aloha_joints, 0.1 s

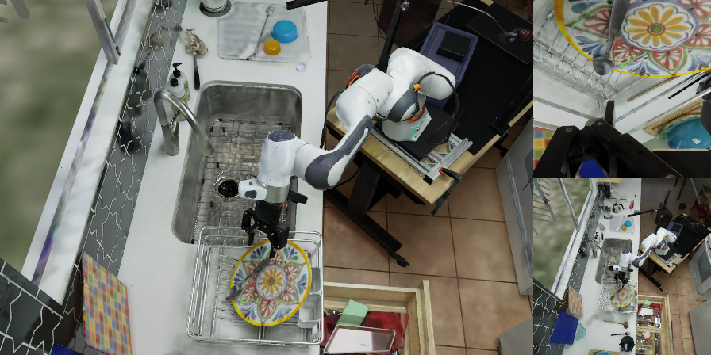R joints 6 49 -4 -44 26 126 -11, 896 124 210, 51 33 -80, -17 94 28, 80. Camera 1239 505 1464, -35 -37 -86, -74 68 1
[0.101, 0.861, -0.070, -0.775, 0.446, 2.205, -0.194, 0.90]

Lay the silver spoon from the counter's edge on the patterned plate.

[0.105, 0.778, -0.084, -0.844, 0.431, 2.168, -0.188, 1.00]
